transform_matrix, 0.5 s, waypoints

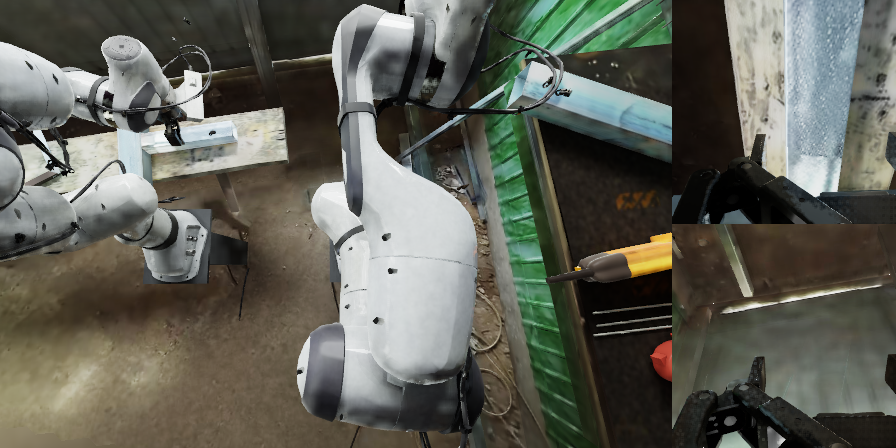R 347 -352 407, 49 0 -87, 3 100 2, 88. L 312 265 85, -3 17 -98, -99 -14 0, 87. Camera -113 -212 948, 14 0 -99, -1 -100 0
right matrix: -0.873 0.030 0.487 0.347 0.036 0.999 0.004 -0.352 -0.487 0.022 -0.873 0.407; gripper: 0.088
left matrix: 0.136 -0.990 -0.029 0.312 -0.975 -0.139 0.172 0.265 -0.175 0.004 -0.985 0.085; gripper: 0.087

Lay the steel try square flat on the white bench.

left matrix: -0.414 -0.910 -0.024 0.347 -0.897 0.403 0.183 0.338 -0.157 0.097 -0.983 0.090; gripper: 0.088
